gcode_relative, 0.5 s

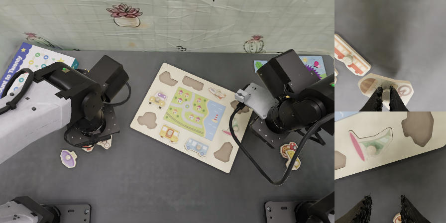R 205 -201 75, 4 2 -100, 71 -70 1, 32. L 194 191 54, -9 9 -99, 32 -94 -11, 10. Camera 82 33 627, 29 -2 -96, -1 -100 1

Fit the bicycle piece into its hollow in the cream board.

T1 G91 G1 X-9.4 Y-24.2 Z4.5 A2.8 B-0.5 C-20.1 S32.3
T2 G91 G1 X-3.4 Y-59.6 Z1.9 A-2.5 B-0.5 C-20.5 S0.0
